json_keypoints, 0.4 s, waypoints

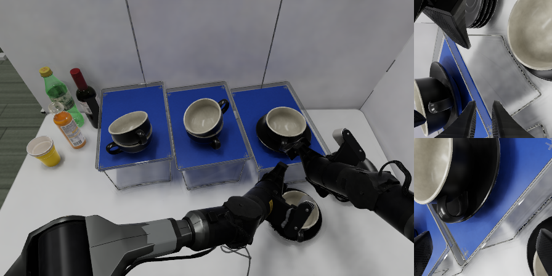R 348 -215 188, 69 22 -69, -43 -64 -64, 95. L 297 -156 174, 63 -50 -59, -47 36 -81, 14. Camera 1 8 732, 61 0 -79, 0 -100 0
{"right": {"points": [265.5, -241.5, 270.7, 373.1, -178.0, 224.6, 323.0, -251.4, 150.9]}, "left": {"points": [221.2, -95.3, 245.2, 288.7, -149.4, 160.3, 304.9, -161.7, 187.9]}}

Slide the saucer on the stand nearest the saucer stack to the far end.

{"right": {"points": [274.3, -231.4, 281.3, 362.5, -160.0, 211.3, 331.3, -261.7, 164.7]}, "left": {"points": [174.1, -110.8, 200.4, 242.0, -157.0, 111.3, 259.8, -169.0, 137.5]}}
